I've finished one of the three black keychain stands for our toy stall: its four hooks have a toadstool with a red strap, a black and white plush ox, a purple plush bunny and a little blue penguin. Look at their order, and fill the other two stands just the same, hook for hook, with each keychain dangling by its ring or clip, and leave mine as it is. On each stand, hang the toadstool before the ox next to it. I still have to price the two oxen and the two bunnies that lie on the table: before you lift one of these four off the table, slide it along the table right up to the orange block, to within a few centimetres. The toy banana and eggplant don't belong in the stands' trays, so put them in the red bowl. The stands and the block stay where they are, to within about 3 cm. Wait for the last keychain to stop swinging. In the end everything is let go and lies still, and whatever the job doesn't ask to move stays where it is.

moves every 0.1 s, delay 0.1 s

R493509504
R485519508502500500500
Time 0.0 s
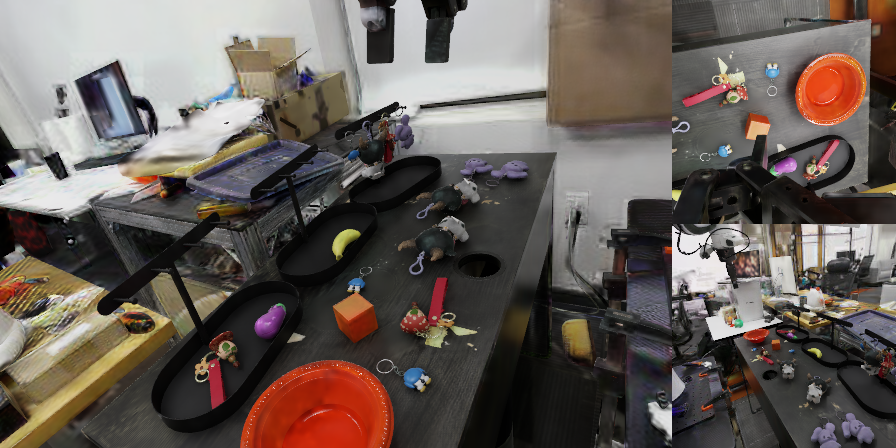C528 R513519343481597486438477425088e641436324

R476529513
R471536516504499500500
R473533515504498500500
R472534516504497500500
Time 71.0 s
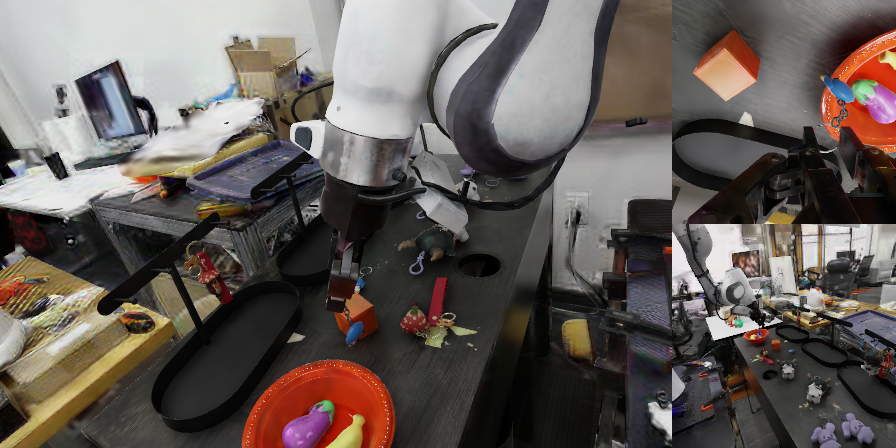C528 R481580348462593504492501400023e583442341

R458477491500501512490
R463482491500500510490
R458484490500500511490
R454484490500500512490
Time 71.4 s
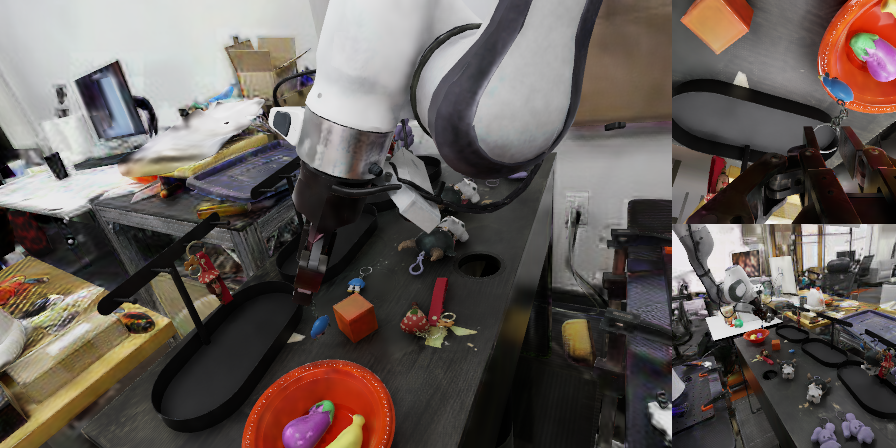C528 R472575347454589504492501400023e581443340

R460486491500500510490
R456485490500500511490
R452484490500500512490
R459485491500501510490
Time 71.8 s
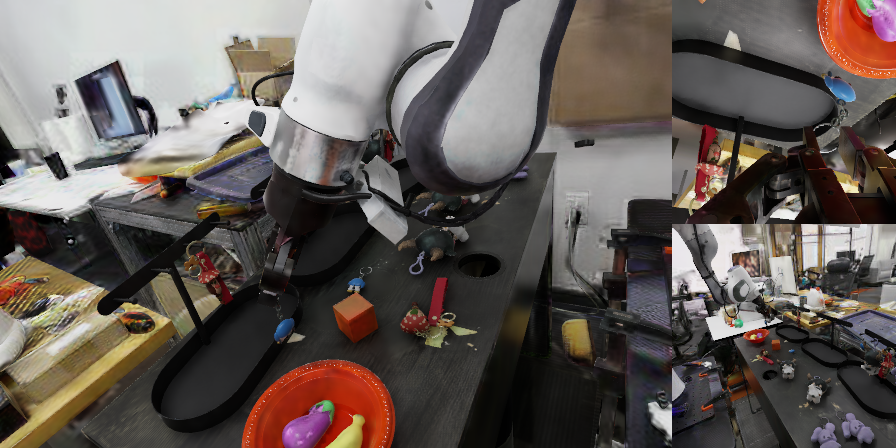C528 R461572347446584505493501400023e576446339

R456485490499501511490
R452483489499501512490
R459484490499501511490
R457485491499501513490
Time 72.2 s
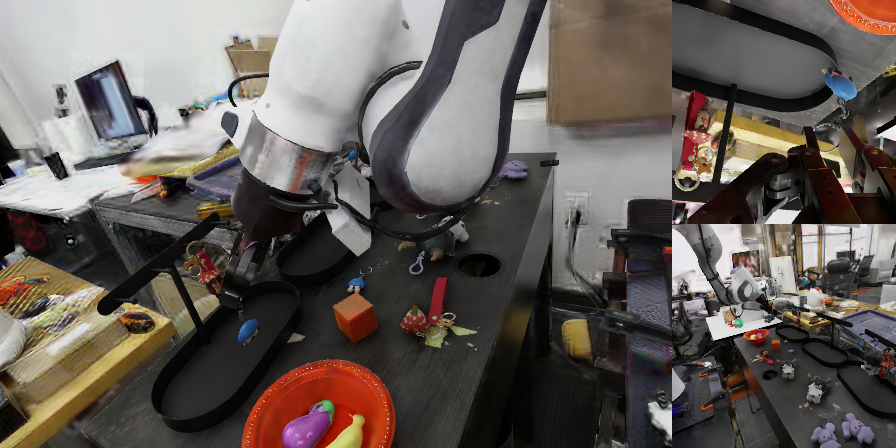C528 R452570346440580505494501400023e571449338

R455485491499501516490
R452486494499501514490
R453490495499501511490
R456490496499501509490
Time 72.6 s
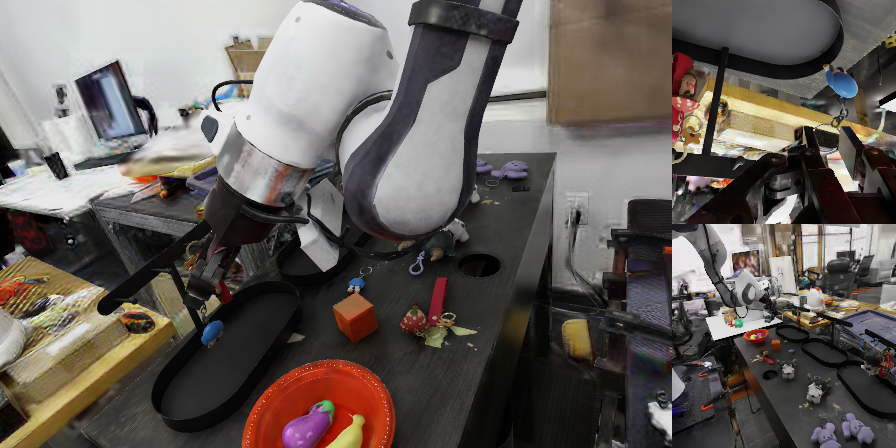C528 R440568346431572505494501400023e565455337

R466489496499501507490
R471490498499501507490
R475491500499502506490
R477492500498502506490
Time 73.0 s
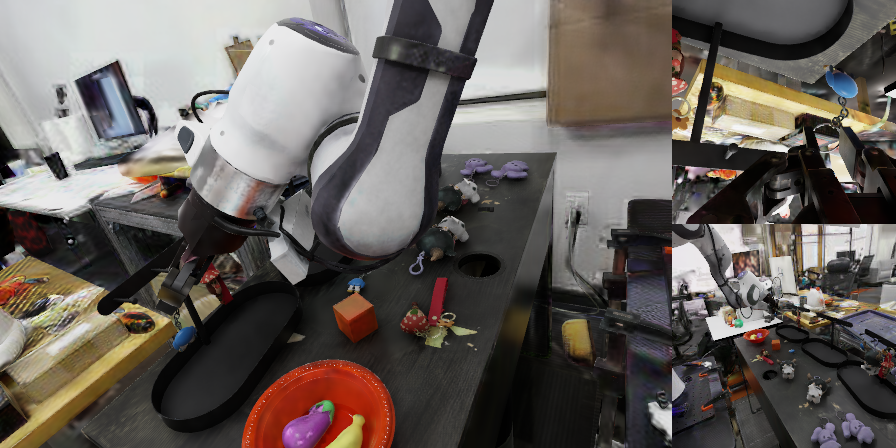C528 R432568346429570505494502400023e560460336

R479492499498501506490
R480492498498501506490
R481492497498501506490
R482491495498501505490
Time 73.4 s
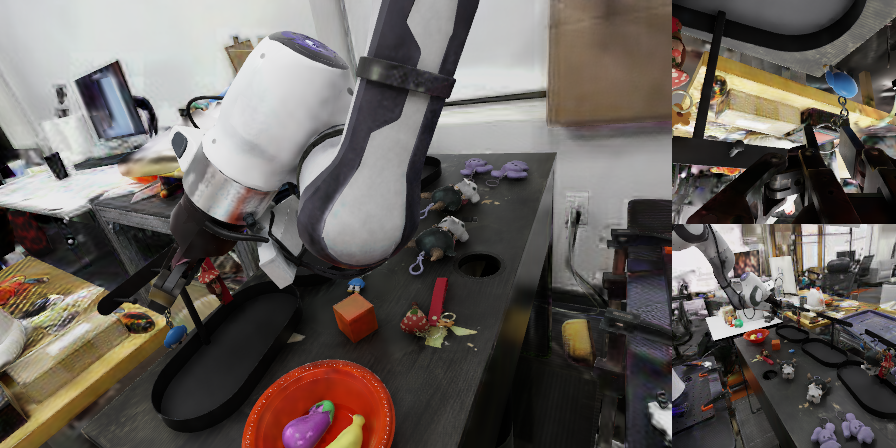C528 R428569349427568506493502400023e558462337

R482491495498501505490
R485490494498501505490
R488489494498501504490
R490489493498501504490
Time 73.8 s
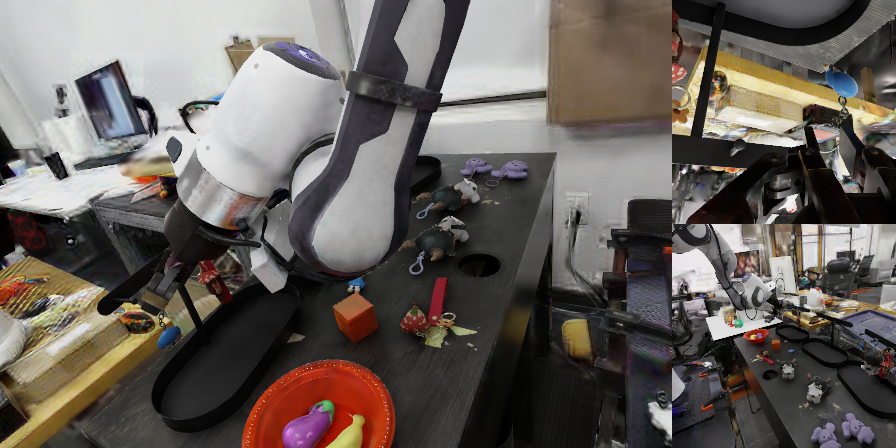C528 R426569349426567507493502400023e556464337

R492489493498501504490
R493489493498501504490
R493489493498501504490
R494491493498500503490
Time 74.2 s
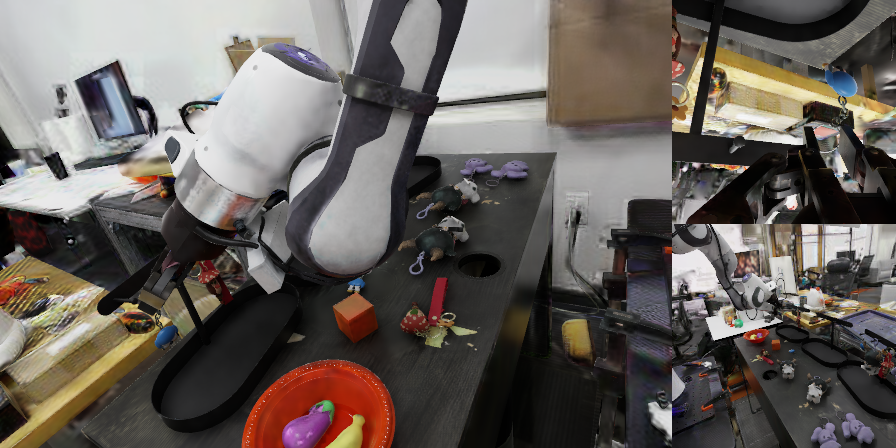C528 R425568349425566507493502400023e556465337

R496494493
R498497494
R500499496
R501500498
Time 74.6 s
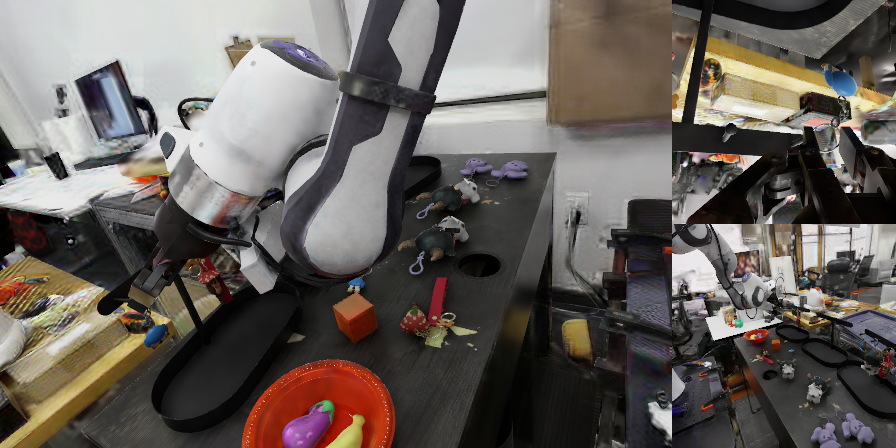C528 R423566348424564506492500400023e556465337

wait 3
R497502503
R494503506
R490504508
R488505510
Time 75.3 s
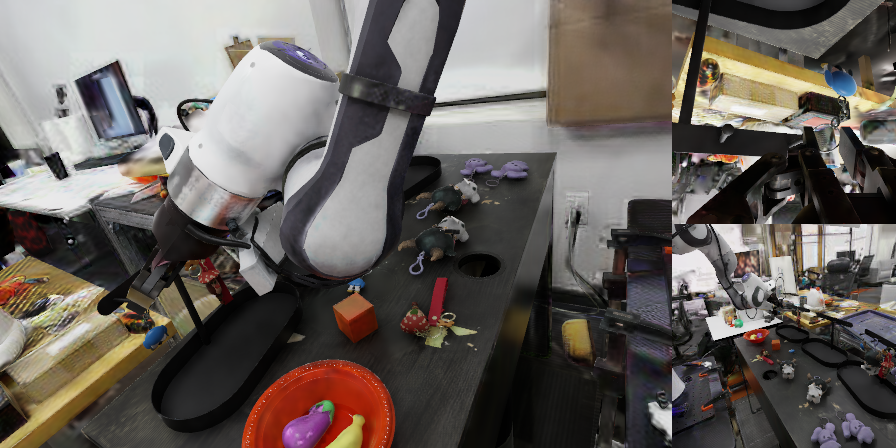C528 R423567348424564506493500400023e556465337

R489504509
R489504508
R489504507
R490503506
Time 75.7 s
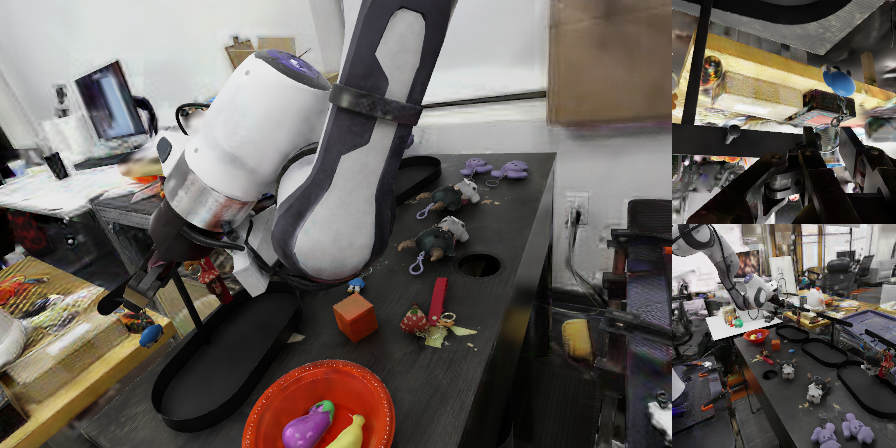C528 R420567350423563506492499400023e554468338

R490504506
R490504506
R490504506
R492504505
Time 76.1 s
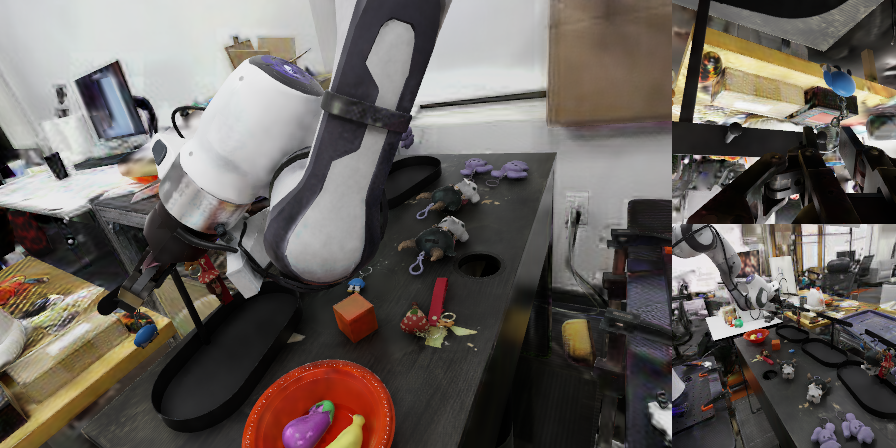C528 R418568351422563506492499400023e553469339

R495503505
R497503504
R498503503501499497490
R499503503501499497490
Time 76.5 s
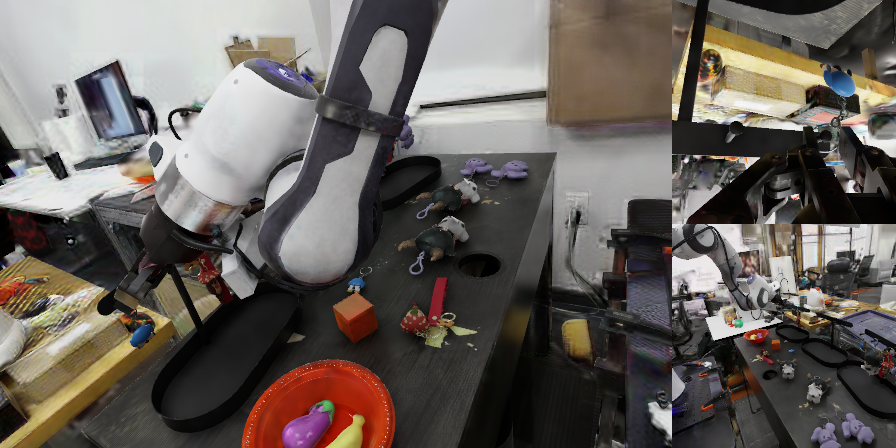C528 R416568351422563506492499400023e552470340

R499502503501499497490
R499501503
R499501503
R500500501
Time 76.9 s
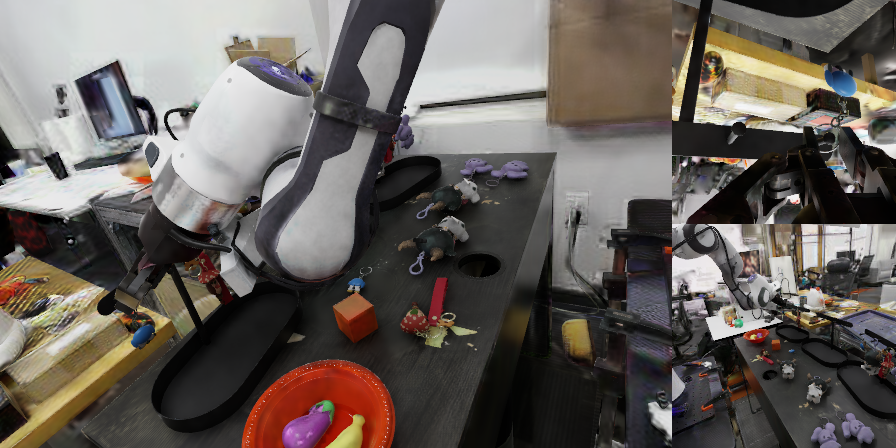C528 R416569352424564506493500400023e552471341

hold
hold
hold
hold
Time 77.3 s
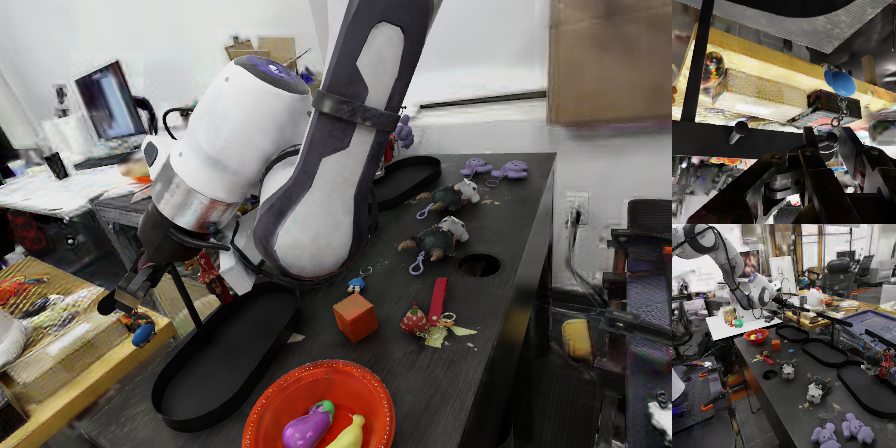C528 R416569352424565506493500400023e552471341

hold
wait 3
R501500500500500500522
R501500500500500500522
R501500500500500500522
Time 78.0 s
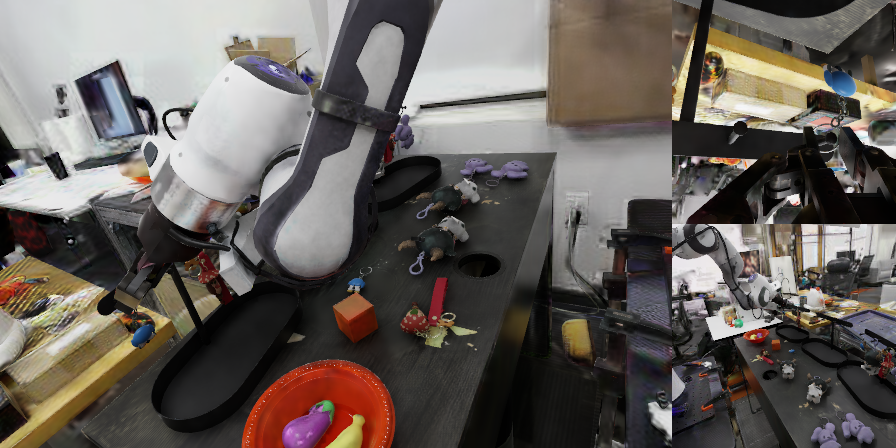C528 R416569352424565506493500400027e552471341

R501500500500500500515
R501500500500500500505
hold
hold
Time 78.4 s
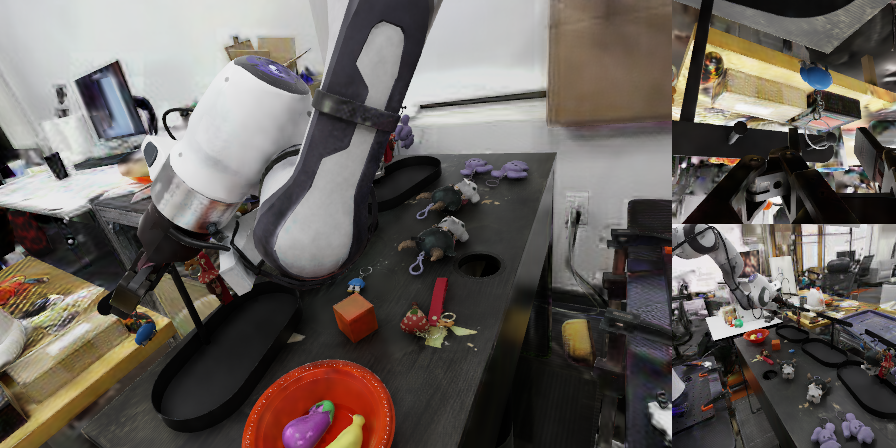C528 R416569352424565506493500400045e552471341

hold
hold
hold
hold
